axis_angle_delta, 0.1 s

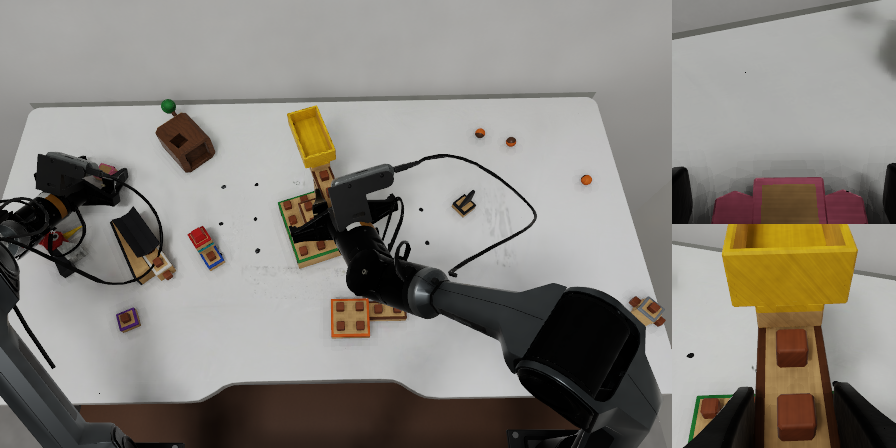R 397 11 150, 85 27 -45, 31 -95 0, 31. L 537 454 24, 84 -30 -45, -34 -94 0, 84. Camera -1 4 850, 44 0 -90, -2 -100 -1

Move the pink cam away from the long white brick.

right position: -1.2 -0.2 -3.7; rotation: -0.29 0.94 0.17 5.8; gripper: 0.0
left position: 0.0 0.0 0.0; rotation: -0.05 0.98 0.21 0.1
